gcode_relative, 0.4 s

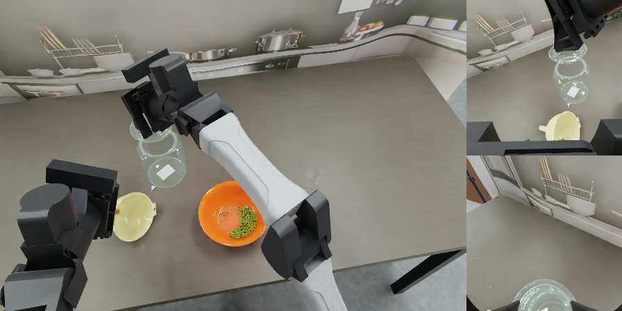R 539 101 235, 67 57 -48, 62 -78 -7, 59. L 337 204 242, 88 -8 -46, -22 -94 -26, 39. Camera -1 2 824, 57 -10 -82, -17 -99 0

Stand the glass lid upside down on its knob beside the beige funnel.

T1 G91 G1 X-22.8 Y-2.2 Z-5.3 A9.5 B13.9 C2.4 S18.4
T2 G91 G1 X2.5 Y-4.5 Z9.7 A9.1 B-7.4 C-9.5 S39.8
